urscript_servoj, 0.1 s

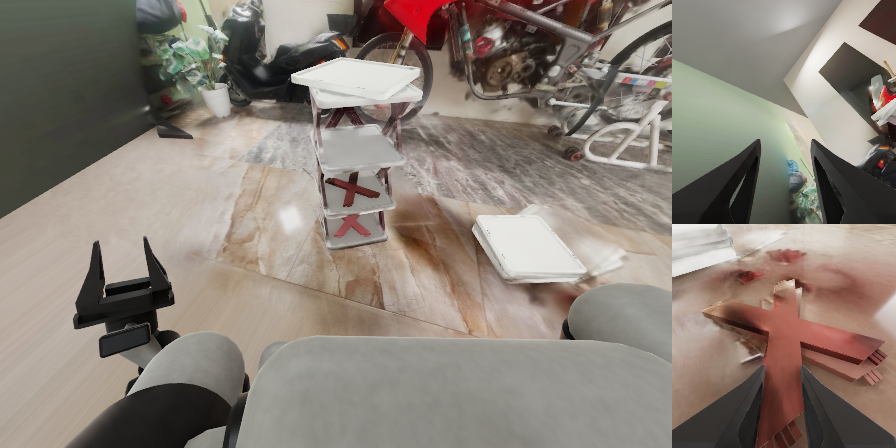R joints 24 16 65 -58 18 -13 -34, 170 -659 29, 67 -62 -41, -68 -73 1, 32. L joints 51 5 47 -136 16 -63 -12, 255 361 488, 57 -4 82, 52 -75 -40, 46. Torso joints 11. Base. Camera 64 58 733, 70 2 -71, 2 -100 -1
servoj([0.4192, 0.2721, 1.1313, -1.0103, 0.3099, -0.2324, -0.5949]) # right
rq_move(164) # right
servoj([0.8826, 0.0958, 0.8276, -2.3651, 0.2843, -1.1076, -0.2108]) # left
rq_move(126) # left
set_torso([0.011])
set_base([0.000, 0.000, 0.0000])

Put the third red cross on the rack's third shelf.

servoj([0.4244, 0.2489, 1.1414, -1.0750, 0.2942, -0.1920, -0.5934]) # right
rq_move(255) # right
rq_move(125) # left
set_base([0.000, 0.000, -0.0003])
